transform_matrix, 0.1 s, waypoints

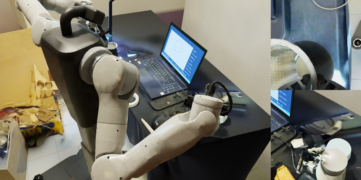R 251 -410 253, 76 29 -59, 37 -93 2, 82. L 391 359 119, 18 -28 -94, -87 40 -29, 4. Camera -342 -614 853, 53 51 -68, 69 -72 0
right matrix: 0.538 0.372 0.756 0.251 0.233 -0.928 0.291 -0.410 0.810 0.020 -0.586 0.253; gripper: 0.082
left matrix: -0.462 -0.868 0.181 0.391 -0.871 0.404 -0.280 0.359 0.170 -0.287 -0.943 0.119; gripper: 0.004

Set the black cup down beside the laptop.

left matrix: -0.445 -0.874 0.195 0.405 -0.880 0.387 -0.276 0.375 0.166 -0.294 -0.941 0.114; gripper: 0.000
